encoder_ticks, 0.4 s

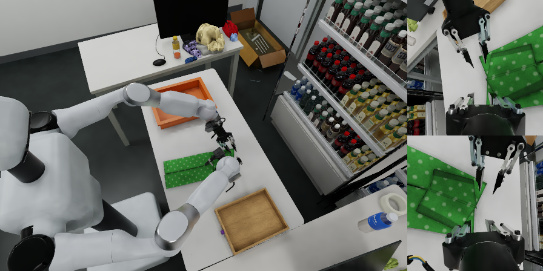R joints -163 -79 108 43 19 -16 -41, 734 27 43, 41 32 -85, 88 12 46, 31. L joints 158 72 -81 -34 -41 -26 33, 750 107 44, 37 -54 -75, -79 24 -57, 31. Camera 403 -415 1131, 17 52 -84, 95 -32 0
190,1145,3282,2533,2264,1871,1580,31,3848,2864,1121,1663,1582,1755,2422,31

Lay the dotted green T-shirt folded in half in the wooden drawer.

197,1146,3227,2546,2330,1856,1626,32,3872,2890,1140,1718,1579,1719,2419,32
